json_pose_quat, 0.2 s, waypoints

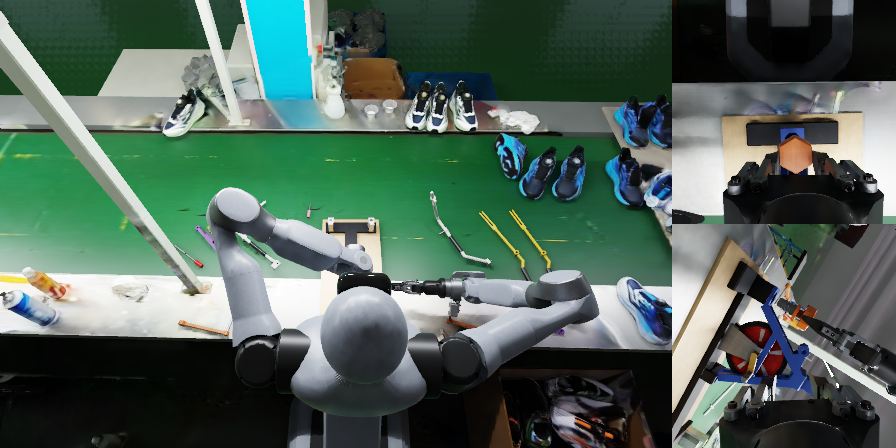R 326 -114 137, 3 100 -6, -52 7 85, 39. L 261 2 122, 0 0 -100, -2 100 0, 36. Camera -192 33 1330, 54 2 -84, 3 -100 -1
{"right": {"position": [0.326, -0.114, 0.137], "rotation": [0.197, -0.186, 0.703, 0.657], "gripper": 0.039}, "left": {"position": [0.261, 0.002, 0.122], "rotation": [0.001, -0.009, 1.000, 0.000], "gripper": 0.036}}

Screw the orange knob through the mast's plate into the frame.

{"right": {"position": [0.323, -0.114, 0.137], "rotation": [0.195, -0.184, 0.703, 0.658]}, "left": {"rotation": [0.003, -0.013, 1.000, -0.002], "gripper": 0.000}}
